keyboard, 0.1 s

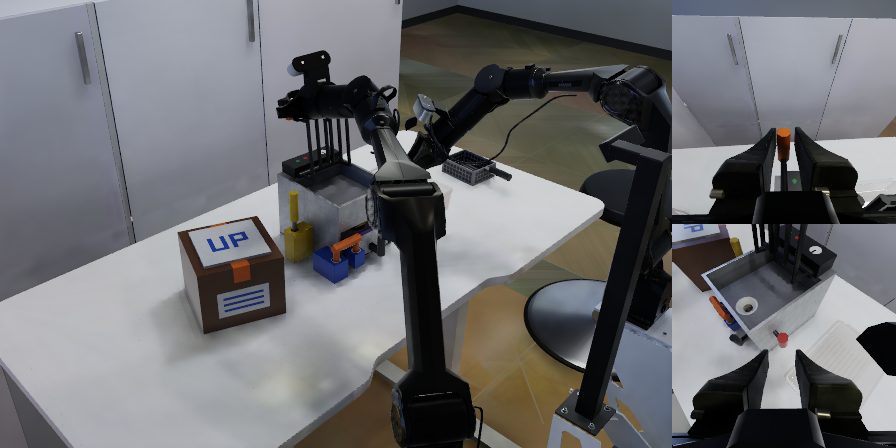R 150 606 1227, -67 74 -2, -3 0 100, 31. L -86 472 1219, -63 31 71, 75 0 66, 21. Camera 762, 0 52 86, 100 0 0

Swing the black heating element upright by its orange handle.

R> x1 L> z13
